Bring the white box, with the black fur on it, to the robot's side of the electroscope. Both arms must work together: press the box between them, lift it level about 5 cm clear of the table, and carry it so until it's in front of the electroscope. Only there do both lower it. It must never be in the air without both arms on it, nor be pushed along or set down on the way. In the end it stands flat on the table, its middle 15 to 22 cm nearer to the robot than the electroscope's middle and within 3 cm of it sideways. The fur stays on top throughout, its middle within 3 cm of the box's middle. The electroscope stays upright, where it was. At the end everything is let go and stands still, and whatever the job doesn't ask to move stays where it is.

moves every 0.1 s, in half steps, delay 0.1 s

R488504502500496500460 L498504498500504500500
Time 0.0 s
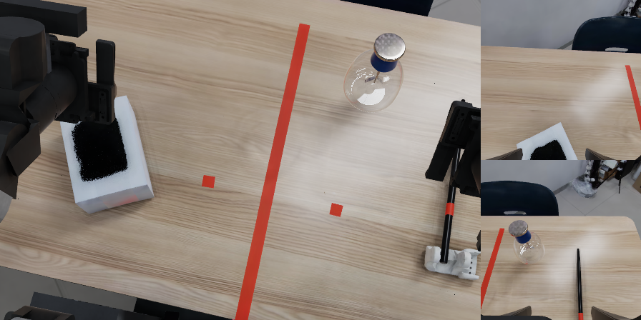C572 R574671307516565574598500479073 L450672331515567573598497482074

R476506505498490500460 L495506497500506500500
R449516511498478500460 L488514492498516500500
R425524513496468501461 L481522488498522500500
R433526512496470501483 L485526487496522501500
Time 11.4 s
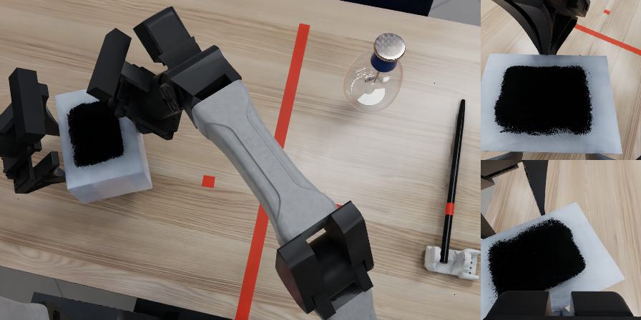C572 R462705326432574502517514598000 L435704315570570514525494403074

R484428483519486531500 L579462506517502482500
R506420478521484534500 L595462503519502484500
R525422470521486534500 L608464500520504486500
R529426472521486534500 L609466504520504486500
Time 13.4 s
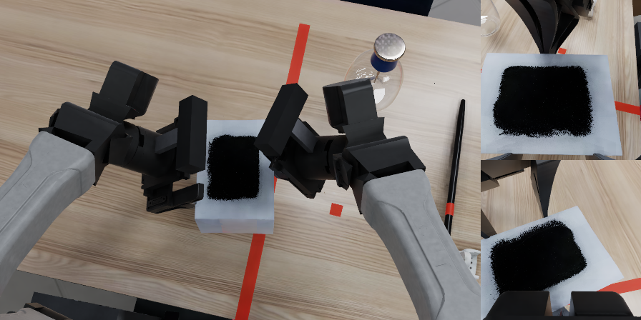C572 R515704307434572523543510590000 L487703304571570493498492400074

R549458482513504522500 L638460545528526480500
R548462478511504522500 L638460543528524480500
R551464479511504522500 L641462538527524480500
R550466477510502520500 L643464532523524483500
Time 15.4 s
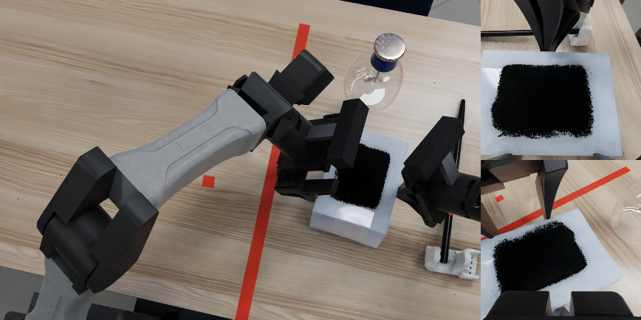C572 R561714303443571542566509574000 L533715309565570470468489406074

R470522494504494522500 L569518510522506477500
R481502496505496515500 L556506515521504483500
R491482498506496509500 L545492521522500489500
R511484492501498506500 L515488532521498492500
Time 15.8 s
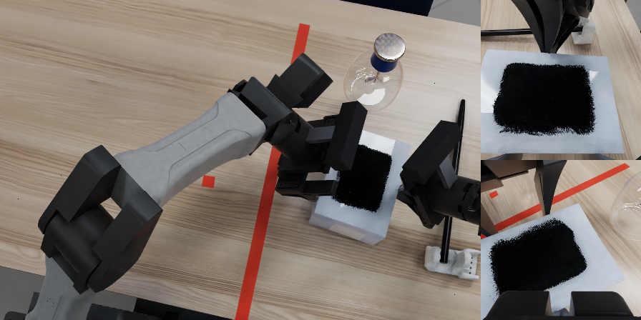C572 R562717304443570543566508574000 L533717309566570472468491406074

R532488487499500504500 L488484539519496494500
R540490486498502502500 L476484544520494496500
R545494482 L467484546520494496500
R548504478494504493500 L457482548520492500500
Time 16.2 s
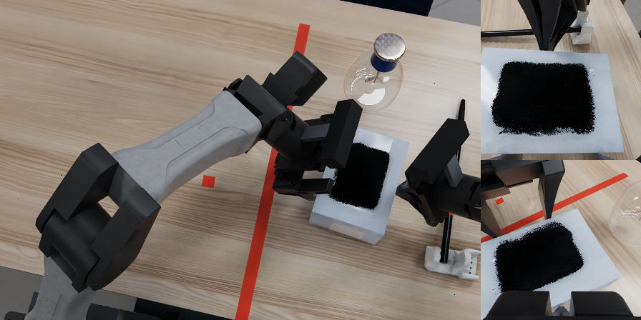C572 R562715305439566544565509576000 L532717310567567470467491406074

R559502471492506491500 L436474556523492501500
R569498467489506488500 L419468562524490505500
R572500465487508486500 L413472563522488510500
R578486461487508484540 L402456567523488512500
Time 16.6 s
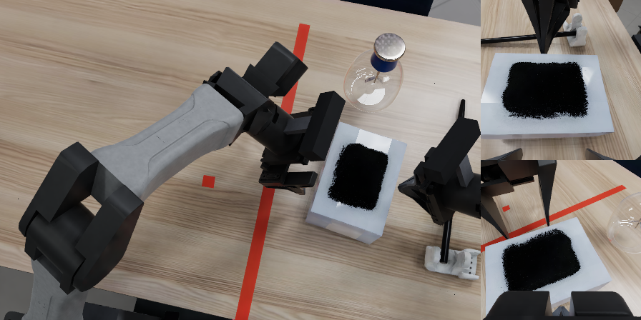C572 R563711305436562545563509577000 L527713313571563470465495406074

R578474453484508483540 L396442569523490512500
R580452451484508483540 L393424563521490514500
R577438449486508482540 L392406561523490514500
R561456449482504483528 L412430547520492516500
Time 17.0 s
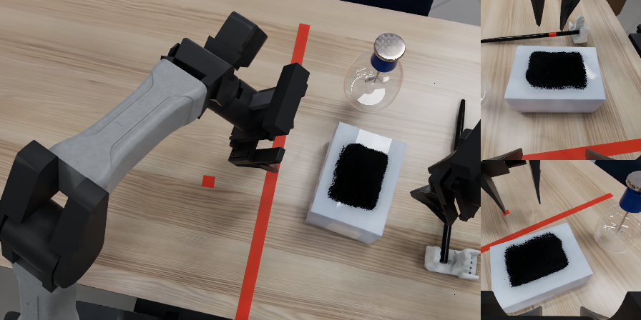C572 R569702305437562547564506577052 L516704320574562473467498406074

R544480446479502486516 L429464531515494521500
R534500446477502486500 L439498523510492527500
R533506450475502487500 L445516520506492531500
R538510455479504486500 L448520525508490529500
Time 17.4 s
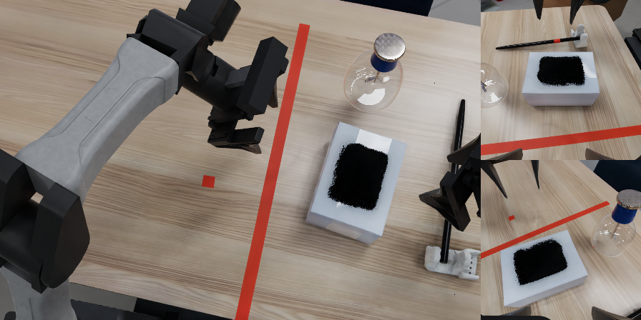C572 R570694304436561546562507578074 L510695322574562474467500406074

R545514460480506484500 L456520532512490528500
R545524462482506483500 L458526533512490526500
R545526462482506483500 L458528535512490526500
R548526466482506483500 L461528537514490526500
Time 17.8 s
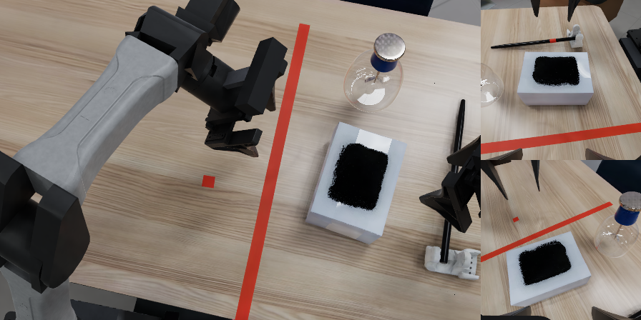C572 R569693303435561545562509578074 L510694321573562472466498406074

R548526466482506483500 L461528537514488526500
R544526468484506483500 L463526536513490524500
R539522473486504482500 L466524532513490522500
R529518482489502484500 L473520526510492520500
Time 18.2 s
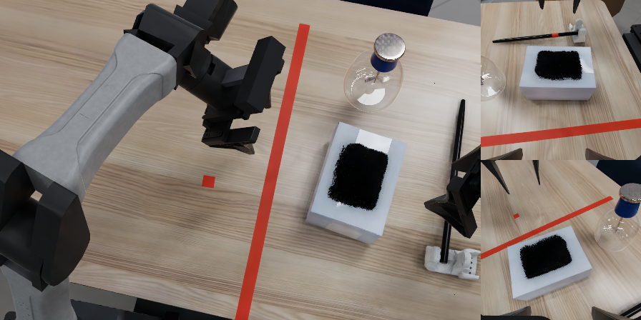C572 R572694301436563544563510577074 L508695323572565475468498405074

R518514488491500488500 L479516517510494516500
R513510493494502491500 L486512511507496513500
R510506498496502493500 L491508508506498507500
R506504501 L496504503
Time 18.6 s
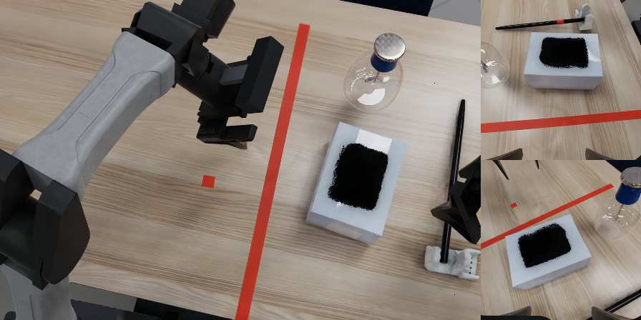C572 R574695299440568541563510577074 L505697325568570479470500405074

hold
R499498504
R499498504
R496498503
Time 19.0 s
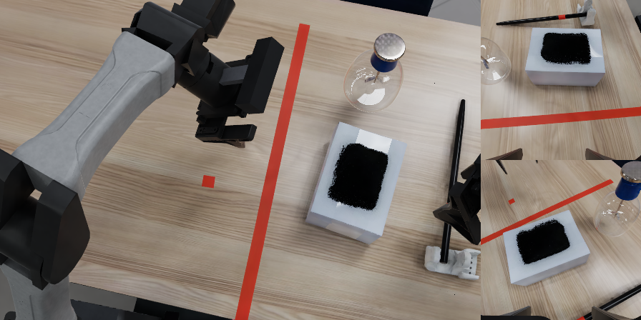C572 R575696299441570540564510576074 L504697326567572480471501404074

hold
R496498501
L499498496
L500496498
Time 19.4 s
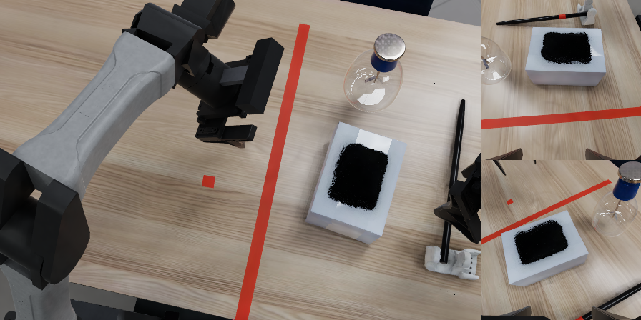C572 R575696299442570541564509576074 L504698326567572480471501404074

L502494498
L502494498
L502494498
L502494498
L502496498
L502496498
L500496498
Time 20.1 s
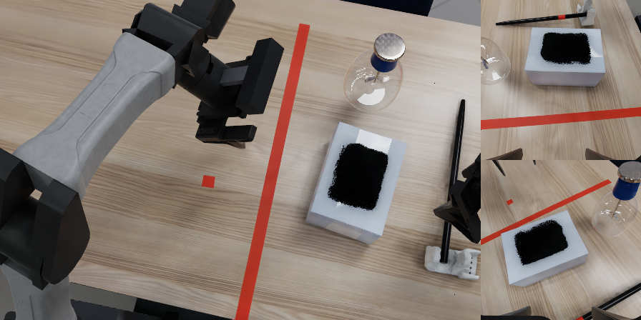C572 R575696299442570541565509576074 L504698325567572480470500404074

hold
hold
hold
hold
hold
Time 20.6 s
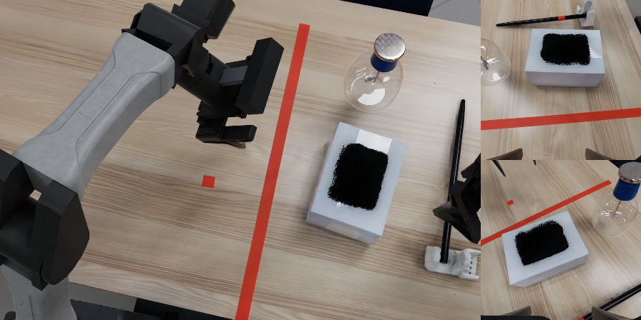C572 R575696299441570541564510576074 L505698325567571480470501404074

done
